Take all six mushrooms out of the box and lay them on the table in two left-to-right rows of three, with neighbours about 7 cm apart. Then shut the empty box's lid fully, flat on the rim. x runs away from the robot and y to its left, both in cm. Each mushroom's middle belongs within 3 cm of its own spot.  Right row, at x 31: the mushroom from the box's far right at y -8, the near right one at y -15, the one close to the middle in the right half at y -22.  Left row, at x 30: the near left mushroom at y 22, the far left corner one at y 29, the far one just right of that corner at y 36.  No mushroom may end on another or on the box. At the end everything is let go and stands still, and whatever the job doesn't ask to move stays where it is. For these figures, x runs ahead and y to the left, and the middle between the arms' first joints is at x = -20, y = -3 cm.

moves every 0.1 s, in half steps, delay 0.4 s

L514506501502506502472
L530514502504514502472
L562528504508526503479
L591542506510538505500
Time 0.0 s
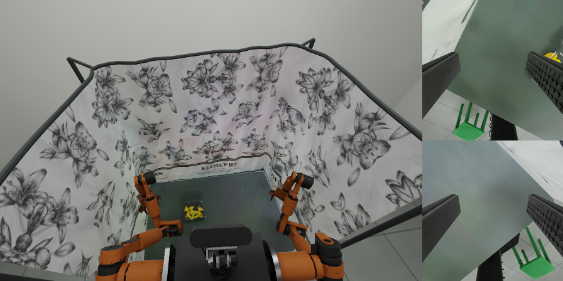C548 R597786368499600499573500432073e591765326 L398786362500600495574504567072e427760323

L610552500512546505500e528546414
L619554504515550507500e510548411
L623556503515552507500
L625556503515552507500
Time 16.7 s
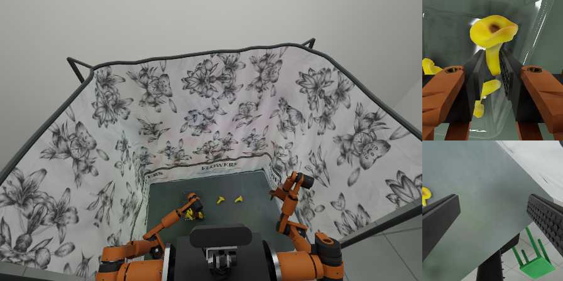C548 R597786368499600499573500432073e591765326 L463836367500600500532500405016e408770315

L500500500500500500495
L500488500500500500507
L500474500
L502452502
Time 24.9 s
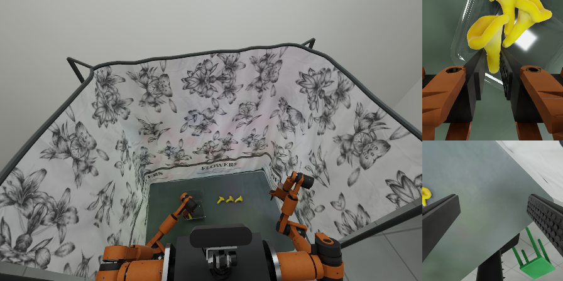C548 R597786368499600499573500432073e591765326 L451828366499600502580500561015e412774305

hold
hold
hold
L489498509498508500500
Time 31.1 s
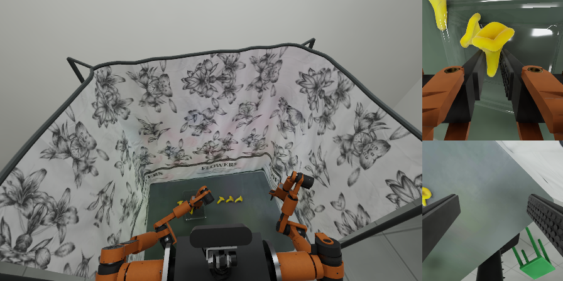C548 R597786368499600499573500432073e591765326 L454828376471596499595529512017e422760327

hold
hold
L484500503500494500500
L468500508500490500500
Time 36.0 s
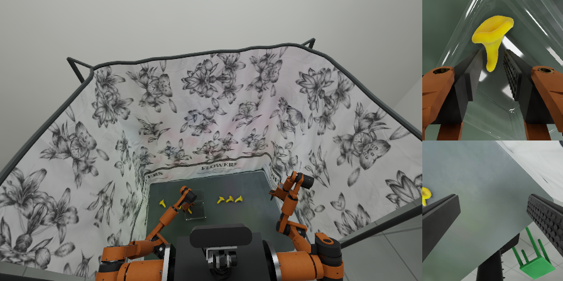C548 R597786368499600499573500432073e591765326 L450835377501600501569499572025e412771313

L500500500500500500493
L500500500500500500494
L500500500500500500495
L500500500500500500495
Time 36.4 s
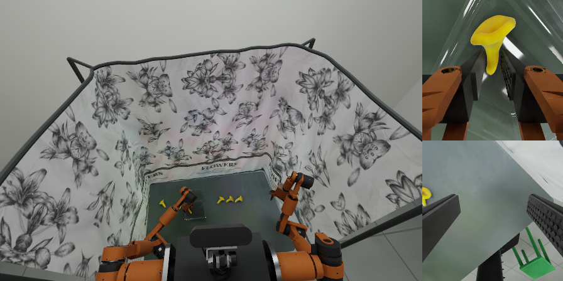C548 R597786368499600499573500432073e591765326 L450836378501600501569499572017e411771313

L500486500500500500495
L500474500500500500507
L498452502
L496432504
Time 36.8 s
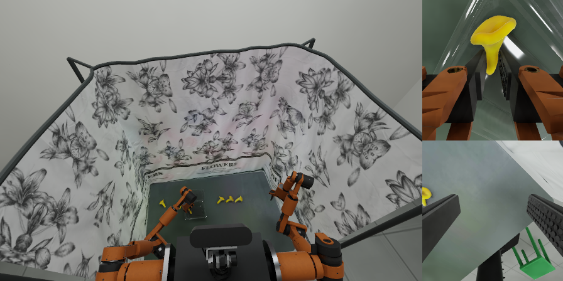C548 R597786368499600499573500432073e591765326 L450836378501600501569499572014e411770313

L490446507
L484468507
L490486503e487492513
Le489494509
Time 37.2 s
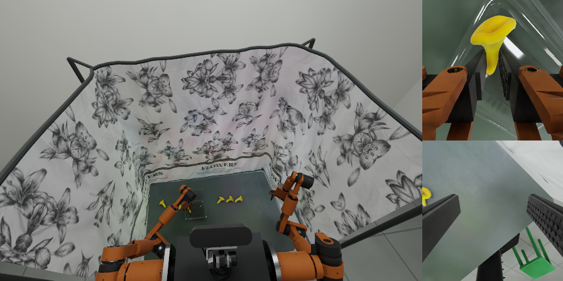C548 R597786368499600499573500432073e591765326 L449831378500600501569499572014e411770314

hold
hold
hold
L492498507500490500500
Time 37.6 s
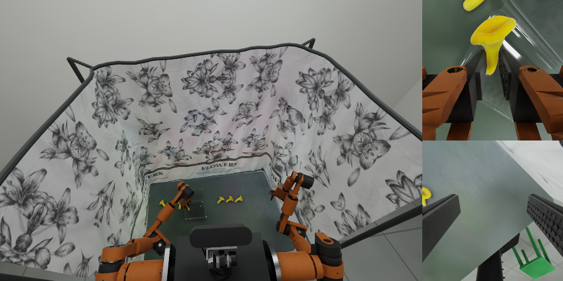C548 R597786368499600499573500432073e591765326 L448823378501600501569499572014e410768318

L483498511500482500500
L461496521502460500500
L442496530502440498500
L428498537502430498500
L419498542504420498500
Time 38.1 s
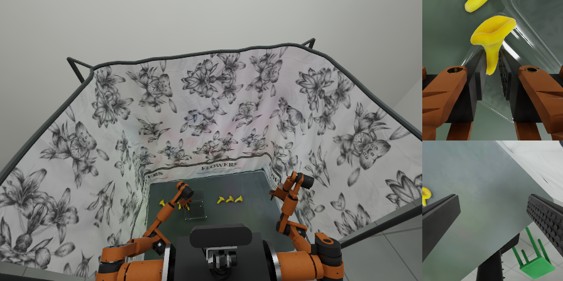C548 R597786368499600499573500432073e591765326 L447822379501600501566499575014e409768318

L419504542504418498500
L423510542504420498500
L442524532504432498500
L461538521502444500500
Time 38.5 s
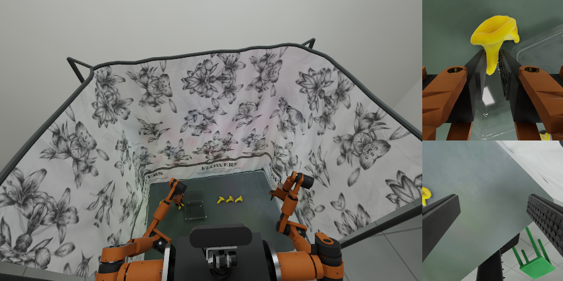C548 R597786368499600499573500432073e591765326 L433822386501600503523497597014e409768317

L483550509502448498500
L496554500502450498500e511510481
L502542496500472500500e495508488
L500528498500494500500
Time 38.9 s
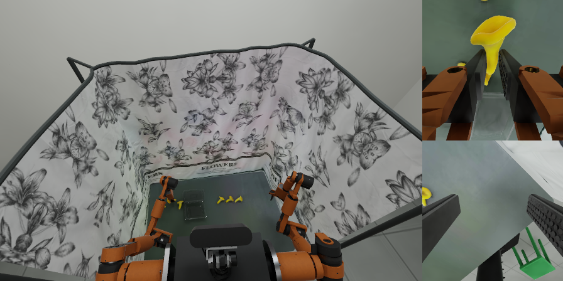C548 R597786368499600499573500432073e591765326 L418825394500600506467494594014e411768317

L500514500500498500514
L500504500500500500509
L500500500500500500506e486500501
Le486500501
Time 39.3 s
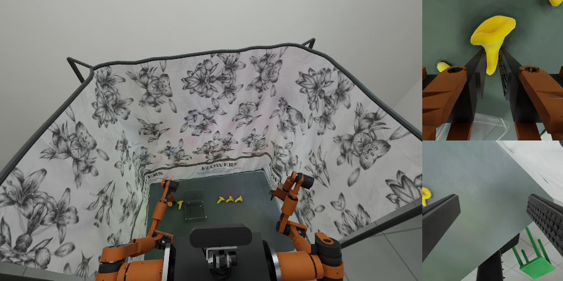C548 R597786368499600499573500432073e591765326 L417835395499600507442494581014e412769314

hold
hold
hold
hold
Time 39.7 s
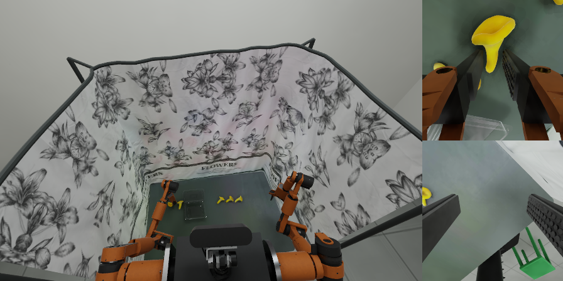C548 R597786368499600499573500432073e591765326 L417836395499600507441494581023e411769314

hold
R486504505502498504500 L500486500500504500500
R473508510504498506500 L500472498500506500500
R441518520507494512500 L511448485498514500500
R414526530509490517500 L522428474496520500500
R394530537514488521500 L549436450496524500510
R383534540514488525500 L569448427496528500510e512514477
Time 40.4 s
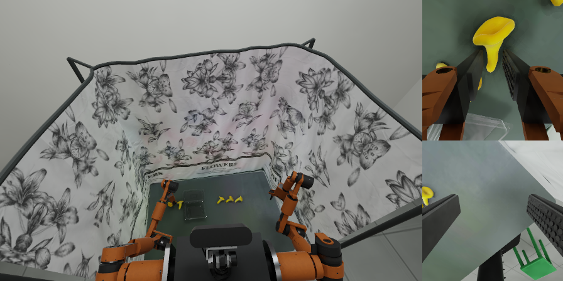C548 R595786369497600500574502433073e589765325 L417834394499600507442494581023e411769314

R379536541514488525500 L580460416496530500507e516518471
R378534539514488525500 L582470412496530500500
R380534538514488525500 L582480410496528500500
R383534542516488525500 L580488414496528500500
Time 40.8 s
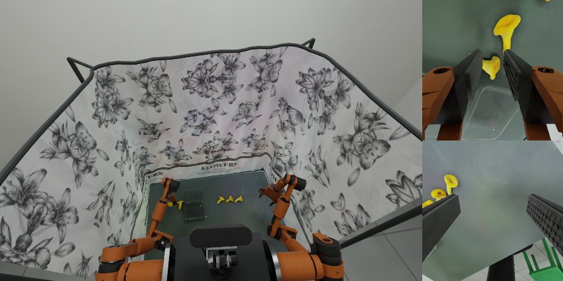C548 R576791376484598508577518439073e576767320 L425820387500600505456495590028e413769314

R379534541516486525500e484510465 L562508434496522500500
R381534540514488525500e500512472 L543522453498514500500e492512478
R387534540514488525500 L522528474498506502500e477508488
R385534540514488525500 L507532491
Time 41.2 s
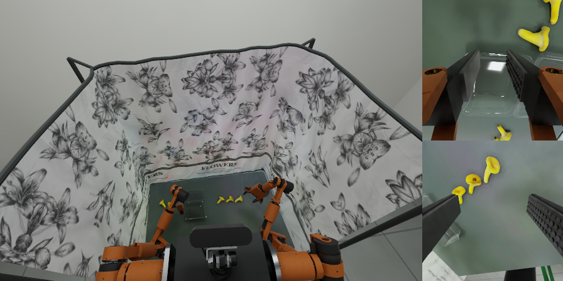C548 R551799386465592517577538449073e563767312 L442814368500600502477498597031e417773307

R383532540516488525500 L502518498
R381534540516488525500e510506499 L500504498
R383534540514488523500e521506511 Le478500508
R387534542514488523500 Le475498510
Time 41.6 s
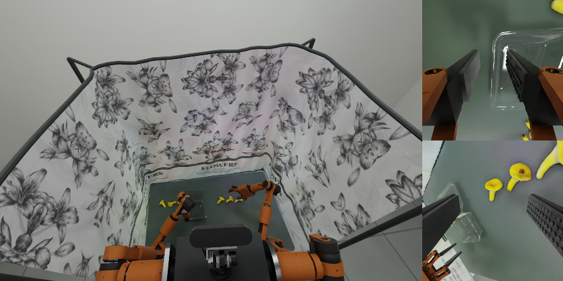C548 R528805394449583522573556461073e560768307 L451818359500600500486500599031e418775303

R406548533509492517500
R424562525505496510500
R453548517e514496523
R477530510e519502517
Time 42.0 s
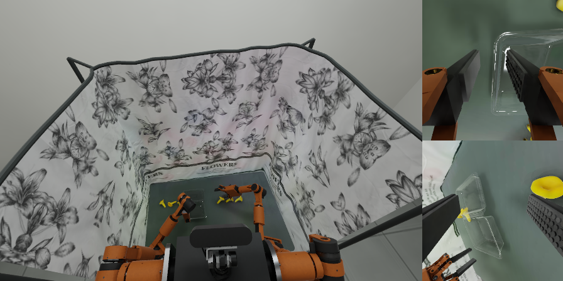C548 R499815403430568524563574476073e559768307 L451821359500600500486500599031e416775302

R490516505 Le480498507
R498504502 Le482498505
hold
hold
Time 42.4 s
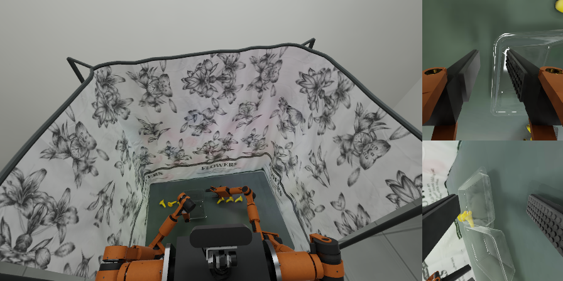C548 R484825407425562523559579481073e559766311 L450821359499600500486500599031e415775303

hold
hold
R500500500500500500494 L502510500500504498500
R500500500500500500494 L504520502502506498500
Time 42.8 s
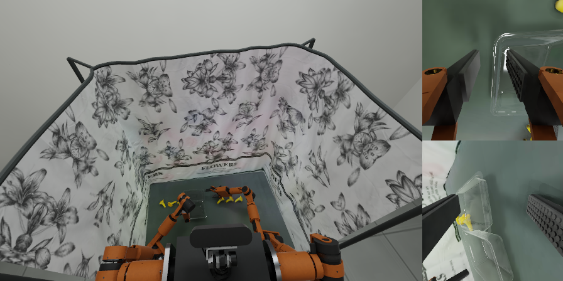C548 R485827408425562524559579481073e560766313 L451821359500600500486500599031e413775304

R500500500500500500489 L502532500
R500500500500500500489 L502542498
R500502500500500500489e516506503 L500536498
R498504500500500500489e520508503 L500526500
R500506502500500500489 L500514500500502500494
R498506502500500500489 L500504500500502500494
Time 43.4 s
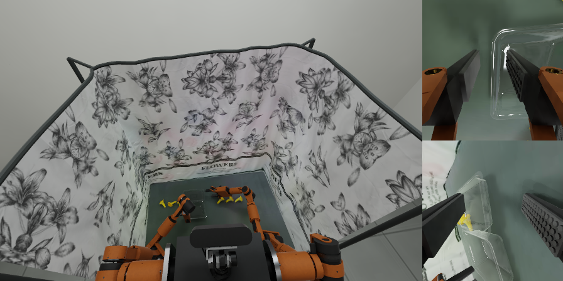C548 R485827408425562524559579481061e560766313 L452825360501600501488499599031e411776302

R496508502500500500489 L500500500500500500489
R494510502500500500489 L500500500500500500489e489498509
R496506502500500500489 L500500500500500500489e489498509
R498502500500500500489e512504501 L498500500498500500491
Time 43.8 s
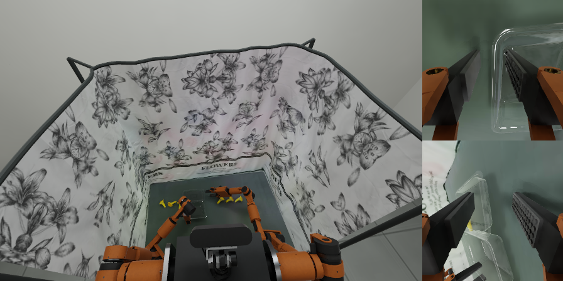C548 R484827408425562524559579481043e562767313 L452830360501600501489499599028e410776301

R500500500500502500489e512506501 L500500500500500500493
R502502500500502500489 L500500500500500500495
R500502500500500500491
R500500498498500500493
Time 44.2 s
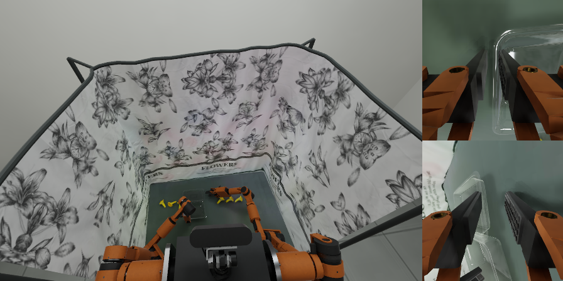C548 R483829409425562524559579482026e562767314 L451830359500600501489499599011e409776301

R500500500500500500495
R500500500500500500495
hold
hold
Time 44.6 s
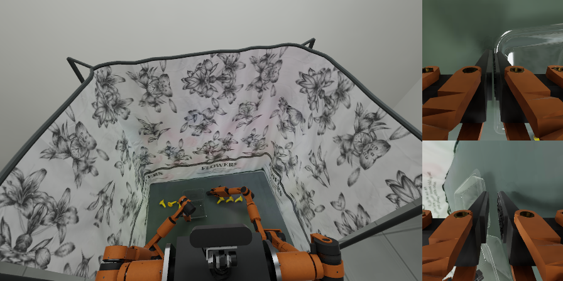C548 R483829409425562524559579481008e563767314 L452830360501600501489499599002e409776302

hold
R496514500500500500504
R492526503
R478522502
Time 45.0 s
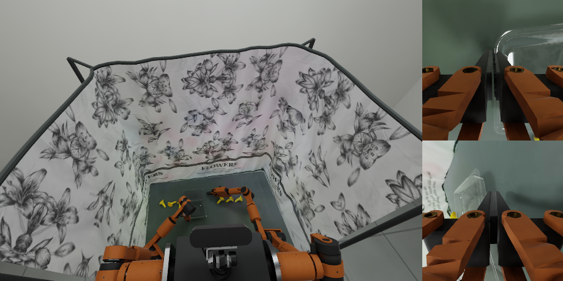C548 R483829409425562524559579481000e563767314 L452830360501600501489499599001e409776302

R464516503
R458502505
R459490509
R475466514
R487442517e505494514
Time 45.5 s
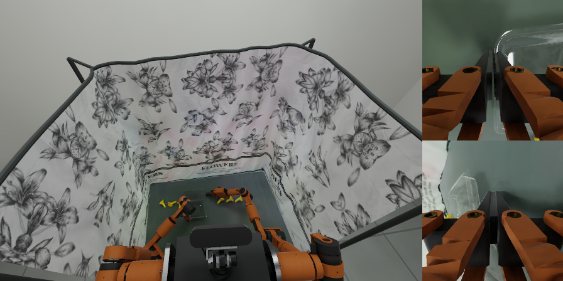C548 R480834409425562524559578481000e563766316 L452830360501600501489499599001e409776302

R496432506e510506499
R501436490
R504444472
R503446460
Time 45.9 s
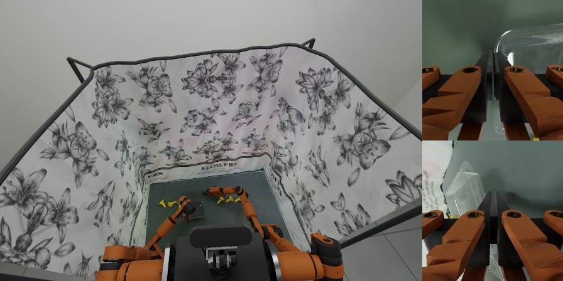C548 R473829411425562524559578480000e560763318 L451830360501600501489499599001e409776302

R502460448
R502470440e517528453
R502482438e525528454
R503496432
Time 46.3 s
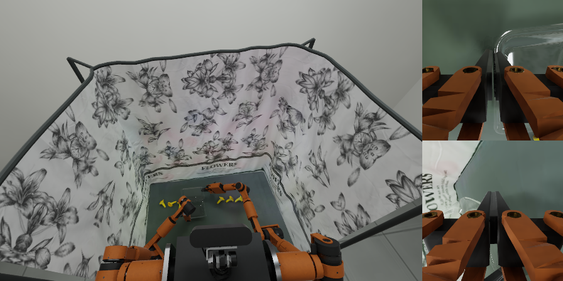C548 R474815409425562525559579481000e561766315 L451830360501600501489499599001e409776302

R503502452
R502504470
R502504478e523512490 L500500500500500500515
R501506482e528512494 L500500500500500500515
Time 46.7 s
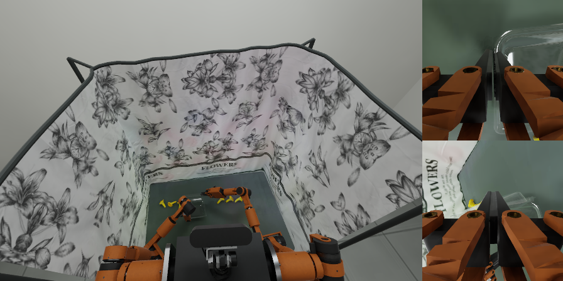C548 R473808396425561524559579482000e563771305 L451830360501600501489499599001e409776302

R503508484 L500484498500500500511
R503506484 L500468496
R503508482 L503444480
R501512482 L503424464
